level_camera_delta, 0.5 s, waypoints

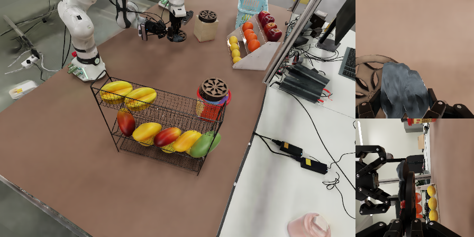R -10 729 1235, 91 -1 -41, 2 100 3, 10. L 23 720 1162, -1 100 0, -43 0 -90, 75. Camera 871, 5 81 58, 100 -6 0

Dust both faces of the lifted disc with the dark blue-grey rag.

R499502501596500457490 L500441477500498499460
